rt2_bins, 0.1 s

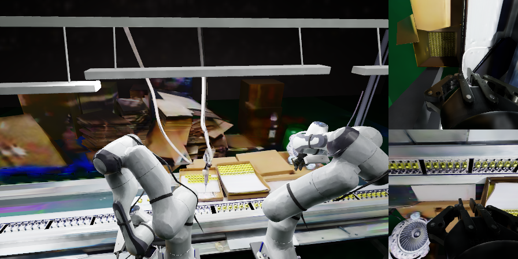R 380 -529 364, 26 0 -97, 0 100 0, 24. L 149 431 29, 1 -1 -100, 100 1 1, 17. Camera -672 244 1124, 91 -11 -40, -12 -99 0

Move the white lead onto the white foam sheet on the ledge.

0 128 128 128 128 128 128 185 128 128 127 128 128 128 205
